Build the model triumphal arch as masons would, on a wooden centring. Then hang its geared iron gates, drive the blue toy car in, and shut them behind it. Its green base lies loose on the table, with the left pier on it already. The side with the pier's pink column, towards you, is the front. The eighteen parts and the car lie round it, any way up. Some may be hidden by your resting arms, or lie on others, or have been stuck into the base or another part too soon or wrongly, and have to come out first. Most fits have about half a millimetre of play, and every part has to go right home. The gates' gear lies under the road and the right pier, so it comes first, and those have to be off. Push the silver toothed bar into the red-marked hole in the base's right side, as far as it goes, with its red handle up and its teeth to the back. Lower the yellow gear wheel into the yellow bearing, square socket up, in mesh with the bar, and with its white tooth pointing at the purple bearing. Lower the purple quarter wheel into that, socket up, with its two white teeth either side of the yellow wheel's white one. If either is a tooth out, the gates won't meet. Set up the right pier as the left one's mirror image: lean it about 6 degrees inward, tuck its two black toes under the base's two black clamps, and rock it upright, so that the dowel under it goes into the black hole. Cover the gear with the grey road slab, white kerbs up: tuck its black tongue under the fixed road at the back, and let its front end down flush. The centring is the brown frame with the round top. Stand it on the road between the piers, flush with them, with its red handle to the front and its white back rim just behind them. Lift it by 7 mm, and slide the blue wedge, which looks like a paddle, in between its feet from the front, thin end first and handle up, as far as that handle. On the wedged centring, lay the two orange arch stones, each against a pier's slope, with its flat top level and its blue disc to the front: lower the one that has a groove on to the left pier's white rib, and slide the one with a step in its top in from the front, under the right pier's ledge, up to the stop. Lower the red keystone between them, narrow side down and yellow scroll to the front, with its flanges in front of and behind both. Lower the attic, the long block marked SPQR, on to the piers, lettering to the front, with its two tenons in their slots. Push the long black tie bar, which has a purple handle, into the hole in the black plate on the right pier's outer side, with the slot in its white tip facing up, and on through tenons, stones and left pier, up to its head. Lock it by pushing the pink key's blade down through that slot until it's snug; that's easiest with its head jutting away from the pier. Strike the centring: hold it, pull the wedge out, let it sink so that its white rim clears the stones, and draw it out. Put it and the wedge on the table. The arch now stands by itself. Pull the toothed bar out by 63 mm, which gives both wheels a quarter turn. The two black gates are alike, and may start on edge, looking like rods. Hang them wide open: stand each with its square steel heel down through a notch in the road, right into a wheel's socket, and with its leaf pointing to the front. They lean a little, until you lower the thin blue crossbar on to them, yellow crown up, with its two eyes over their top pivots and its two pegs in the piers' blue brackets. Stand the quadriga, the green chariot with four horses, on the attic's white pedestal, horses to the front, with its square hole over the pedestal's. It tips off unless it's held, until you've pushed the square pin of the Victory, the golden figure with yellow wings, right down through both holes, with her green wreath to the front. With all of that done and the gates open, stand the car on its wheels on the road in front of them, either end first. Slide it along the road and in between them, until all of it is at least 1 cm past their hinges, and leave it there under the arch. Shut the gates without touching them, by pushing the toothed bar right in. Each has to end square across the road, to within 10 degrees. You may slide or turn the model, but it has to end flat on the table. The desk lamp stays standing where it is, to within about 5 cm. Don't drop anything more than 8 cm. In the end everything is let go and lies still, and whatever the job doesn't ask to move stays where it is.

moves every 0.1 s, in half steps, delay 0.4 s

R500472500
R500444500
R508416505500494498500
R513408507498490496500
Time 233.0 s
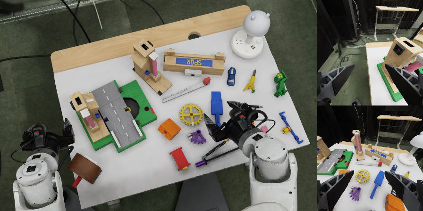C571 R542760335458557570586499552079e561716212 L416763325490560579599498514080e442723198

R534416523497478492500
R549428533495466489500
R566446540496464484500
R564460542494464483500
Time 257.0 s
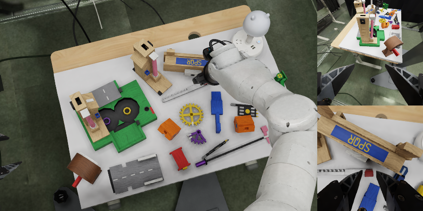C571 R540794374489597524592500540035e568684300 L393754301553578532551500414080e383685207

R498502500500498500465
R500502498500500500479
R500502498500500500479
R500502498500500500479
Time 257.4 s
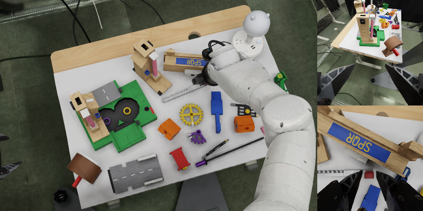C571 R540796374489597524592500540021e566685301 L393754301553578532551500414080e383685207

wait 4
R500482498
R500462498
R496452498500496500490
R492454495502492500490
R485482489502490500490
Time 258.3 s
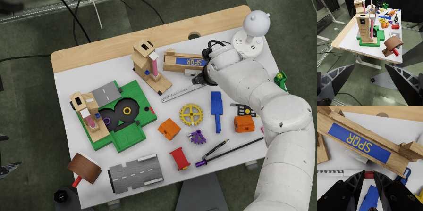C571 R539795373489597524591500540022e567684301 L393754301553578532551500414080e383685207

R487502489500492500490
R487512487
R487510491500496500490
R487508493
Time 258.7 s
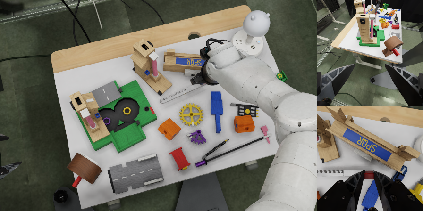C571 R537789371488597523590500544022e572681300 L393754301553578532551500414080e383685207

R489506493
R486506495
R486506495
R486506497
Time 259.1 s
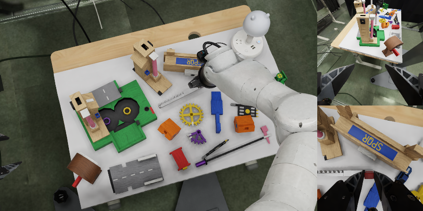C571 R535791369488597523588500547022e572681300 L393754301553578532551500414080e383685207

R488506497
R492502499
R496500500
hold
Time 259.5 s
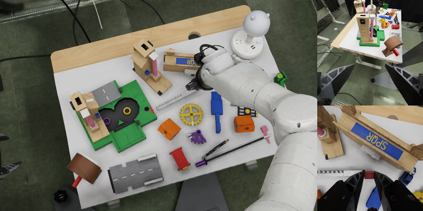C571 R533792368488597523588500547022e571682300 L393754301553578532551500414080e383685207

hold
hold
R500498502
R500498502
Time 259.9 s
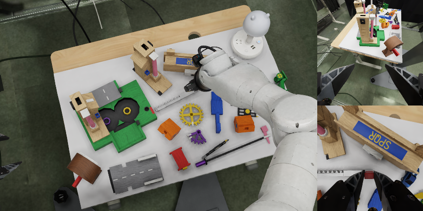C571 R532793367488597523588500547022e571682300 L393754301553578532551500414080e383685207

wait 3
R494496499
R488496497
R488496495
R491498493
R491500493
R489500493
R489502493
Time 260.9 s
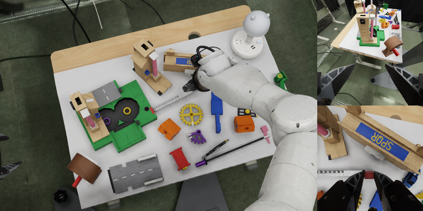C571 R531792367488597523588500547022e571682300 L393754301553578532551500414080e383685207

R489502493
R485500491
R483500490
R485502493
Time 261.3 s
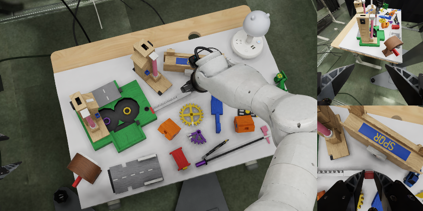C571 R530792367489597523588499547022e571682300 L393754301553578532551500414080e383685207

R485502493
R485502493
R485502493
R485502493
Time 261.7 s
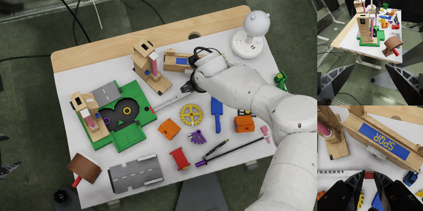C571 R530792366490597524588498547022e571682300 L393754301553578532551500414080e383685207

R485502493
R485502493
R485502493
R485502493
R485502493
R485502493
R485502493
R485502493
R490502497
R496502502
R496500502498498502490
R498498502496498498490
R502496502500500498490
R502496502504500500490
R504498500504500502490
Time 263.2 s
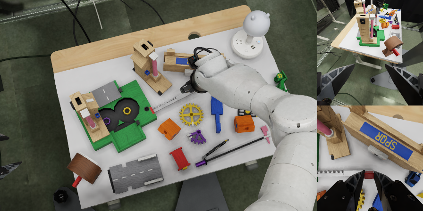C571 R529792366488597523588500547022e570682300 L393754301553578532551500414080e383685207

R508500499504500502490
R506500501
R508500501498502498490
R506500503496502496490
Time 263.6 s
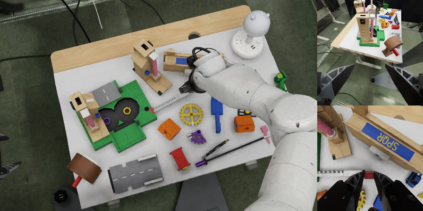C571 R528792366488597523588500548022e570682300 L393754301553578532551500414080e383685207

R504502504494500495490
R504502504498500498490
R504500504504500500490
R506500503506500501490
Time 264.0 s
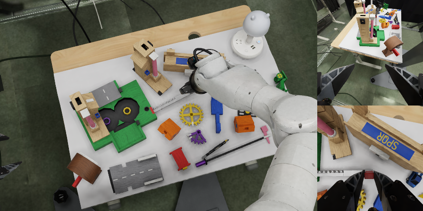C571 R528792365488597523588500547022e571682300 L393754301553578532551500414080e383685207

R508500503506500501490
R510498505502500500490
R510498505498502498490
R506498503
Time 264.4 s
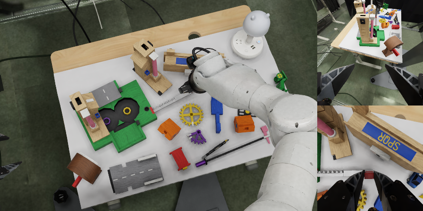C571 R528793366487597522588501548022e570683300 L393754301553578532551500414080e383685207

R498498500
R496498500
R496498498
hold
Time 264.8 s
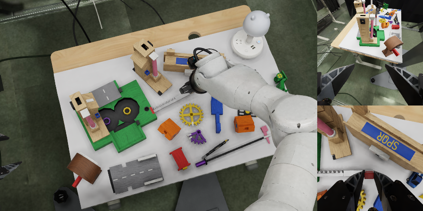C571 R528793366487597523588501547022e571683300 L393754301553578532551500414080e383685207

hold
hold
R504500502
hold
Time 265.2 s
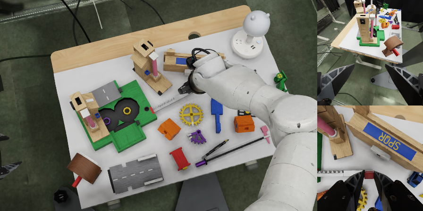C571 R527792365488597523588500547022e570683300 L393754301553578532551500414080e383685207

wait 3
R485500491
R466500481
R448500473
R445500471
R443502470500496500490
R445502471
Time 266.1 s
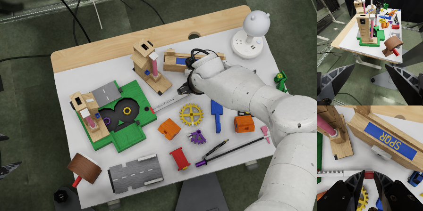C571 R526792364488597523588499547022e570683300 L393754301553578532551500414080e383685207

R441502468
R443502468497496506490
R450502473497496506490
R454502476
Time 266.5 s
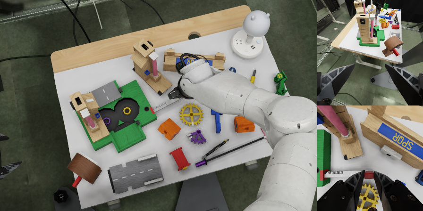C571 R519792361490596525589497546022e569684300 L393754301553578532551500414080e383685207

R454502474
R462500478e490516495
R468500481e492516495
R466502481
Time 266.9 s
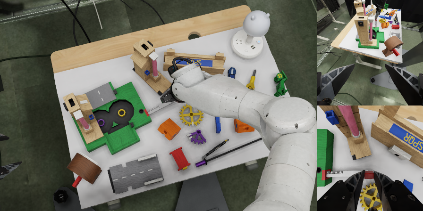C571 R511792357489596524588499547022e567686300 L393754301553578532551500414080e383685207

R460500478
R456500476
R458500476
R454500476
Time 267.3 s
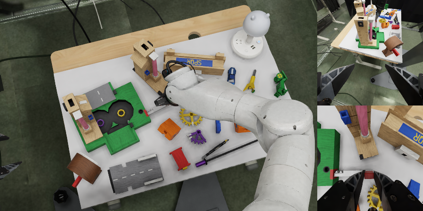C571 R508792355490596524589498546022e566688299 L393754301553578532551500414080e383685207

R456500476
R462500478
R464500478
R469500483
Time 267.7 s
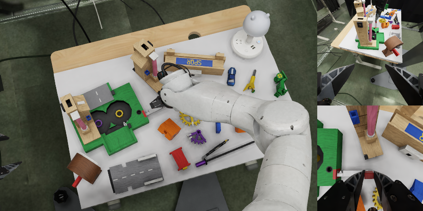C571 R505792353490596525589498546022e565688299 L393754301553578532551500414080e383685207

R473500485
R473500483
R471500483
R473500483
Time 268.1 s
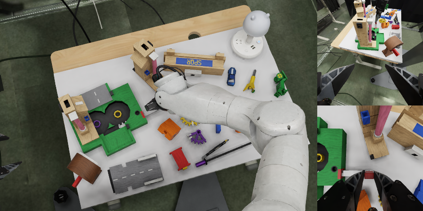C571 R501792351489596524588498547022e563689299 L393754301553578532551500414080e383685207

R479500486
R485500489
R487500491
R489500491
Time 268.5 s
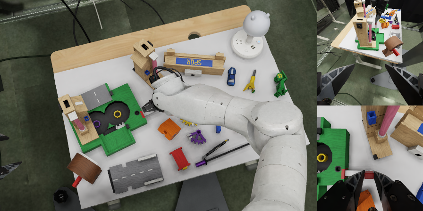C571 R499792350489596524588499547022e562690299 L393754301553578532551500414080e383685207

R489500493
R489500493
R491500493
R491500493
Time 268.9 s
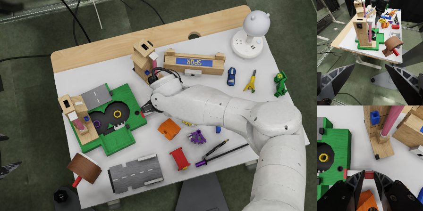C571 R497792349488596524588499547022e562690299 L393754301553578532551500414080e383685207

R491500493
R491500493
R491500493
R491500493
R493500493
R496500496
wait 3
R508500503
R517500508
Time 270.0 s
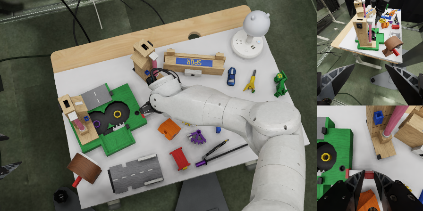C571 R496792349488596524588499548022e561690299 L393754301553578532551500414080e383685207

R525500514
R532500519
R538500524504500496490
R542500524505502494490
R540500522
R538500524
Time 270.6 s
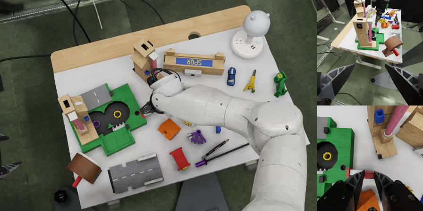C571 R497793348485596522587502549022e562690299 L393754301553578532551500414080e383685207

R540500524502500496490
R540500524
R542500524
R544500524
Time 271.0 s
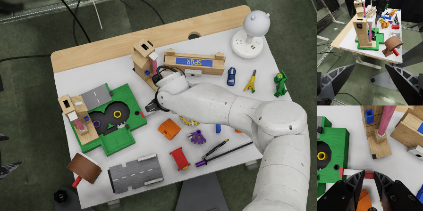C571 R501793351486596523587501549022e564689299 L393754301553578532551500414080e383685207

R542500524
R540500524
R540500524
R540500524504502498490
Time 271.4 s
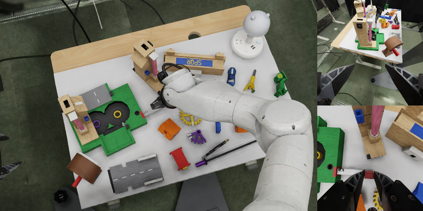C571 R505793353485596522586501550022e566688299 L393754301553578532551500414080e383685207

R540500524
R542498524
R546498528503504494490
R540498524
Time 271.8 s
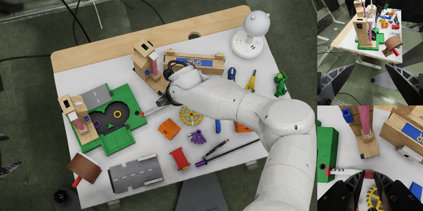C571 R509793355485596522586501551022e567687299 L393754301553578532551500414080e383685207

R538498524
R540498524
R540500524
R540500524
